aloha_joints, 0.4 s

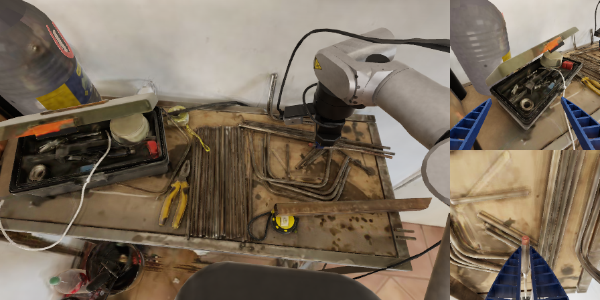R joints 60 -175 -60 -55 51 -81 30, 489 -215 40, -2 -10 -99, 99 -10 -1, 11. L joints 44 57 76 -89 -39 -81 -25, 238 520 207, 86 -44 -26, -46 -89 -1, 102. Camera 124 11 622, 48 5 -87, 9 -100 0
[0.764, 0.989, 1.331, -1.557, -0.688, -1.415, -0.445, 1.00, 1.042, -3.063, -1.047, -0.960, 0.884, -1.408, 0.530, 0.10]

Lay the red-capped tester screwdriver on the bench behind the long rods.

[0.764, 0.989, 1.331, -1.557, -0.688, -1.415, -0.445, 1.00, 1.020, -3.059, -1.053, -0.938, 0.878, -1.439, 0.519, 0.00]
